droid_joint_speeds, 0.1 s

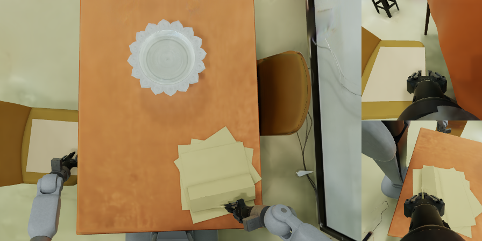R joints 29 3 -112 125 9 -9 -36, 201 -222 43, 0 46 -89, 98 18 10, 8. L joints 62 -45 1 -48 -47 19 16, 431 490 -238, 46 -8 -88, -9 -99 5, 28. Camera 443 5 1301, 10 -3 -99, -1 -100 3

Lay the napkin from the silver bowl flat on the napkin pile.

[0.01, -0.01, 0.01, 0.03, 0.01, 0.01, 0.00, 1.00, 0.00, 0.00, 0.00, 0.00, 0.00, 0.00, 0.00, 0.73]
